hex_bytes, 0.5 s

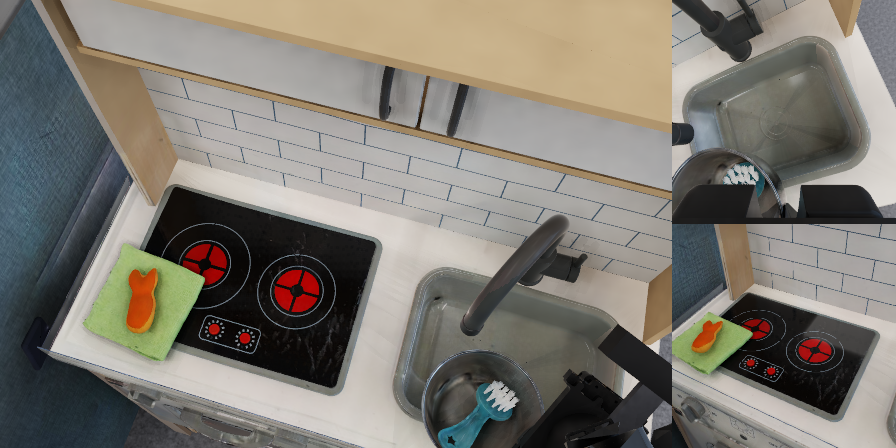R 184 687 87, 9 86 49, 79 24 -56, 4. Camera 823, 0 91 42, 100 0 0

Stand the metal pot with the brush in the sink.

9BD99191879D83A8CCFFF
